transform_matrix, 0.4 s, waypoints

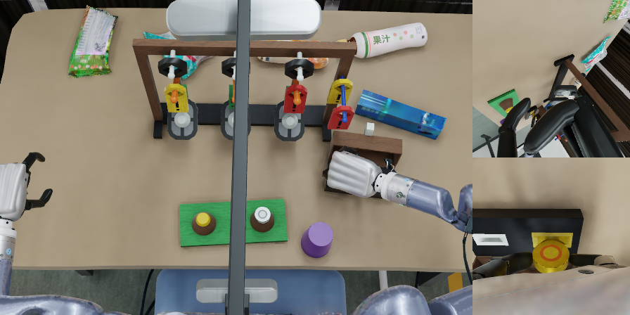R 393 -236 58, 34 -7 -94, 14 99 -2, 39, tips -12 90 134, -25 117 151, -27 73 96, -43 81 86, -57 79 69. L 330 389 176, 50 -63 -59, 83 16 54, 56, tips 24 79 133, 44 124 147, 37 72 86, 53 78 76, 67 77 62. Camera -72 0 1278, 38 0 -93, 1 -100 0
right matrix: -0.928 0.139 0.345 0.393 0.123 0.990 -0.068 -0.236 -0.351 -0.021 -0.936 0.058; gripper: 0.039; thumb: -0.012 0.090 0.134; index: -0.025 0.117 0.151; middle: -0.027 0.073 0.096; ring: -0.043 0.081 0.086; little: -0.057 0.079 0.069
left matrix: 0.245 0.830 0.501 0.330 0.761 0.156 -0.630 0.389 -0.601 0.535 -0.593 0.176; gripper: 0.056; thumb: 0.024 0.079 0.133; index: 0.044 0.124 0.147; middle: 0.037 0.072 0.086; ring: 0.053 0.078 0.076; little: 0.067 0.077 0.062

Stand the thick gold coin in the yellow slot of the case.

right matrix: -0.929 0.139 0.343 0.392 0.123 0.990 -0.068 -0.236 -0.349 -0.021 -0.937 0.046; gripper: 0.023; thumb: -0.012 0.089 0.134
left matrix: 0.244 0.830 0.502 0.330 0.760 0.157 -0.630 0.389 -0.602 0.535 -0.593 0.175; gripper: 0.057
